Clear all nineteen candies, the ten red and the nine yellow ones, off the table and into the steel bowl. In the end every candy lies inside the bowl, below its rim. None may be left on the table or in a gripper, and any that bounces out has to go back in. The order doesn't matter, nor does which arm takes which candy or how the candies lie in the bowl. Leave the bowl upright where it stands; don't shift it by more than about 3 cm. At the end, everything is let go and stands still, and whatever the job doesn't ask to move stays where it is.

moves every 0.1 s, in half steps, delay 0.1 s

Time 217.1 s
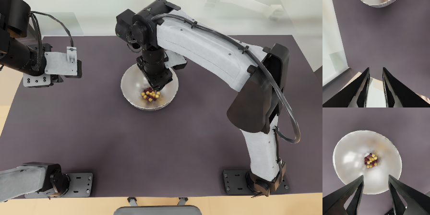C563 R500618332499599513551511415055 L431604326502593537509537407029

R498486501
hold
hold
hold
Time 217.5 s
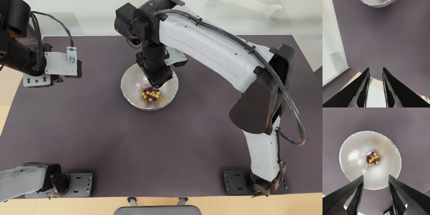C563 R500616332498599514551513415055 L431604326502593537509537407029

hold
hold
hold
hold
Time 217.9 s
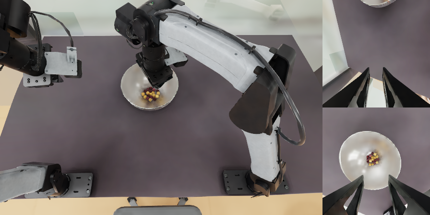C563 R500616332498599514551513415055 L431604326502593537509537407029

hold
hold
hold
hold
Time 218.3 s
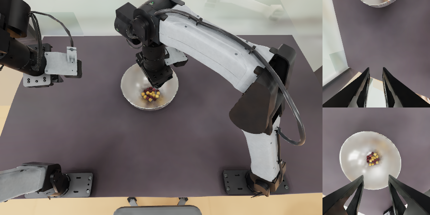C563 R500616332498599514551513415055 L431604326502593537509537407029

hold
hold
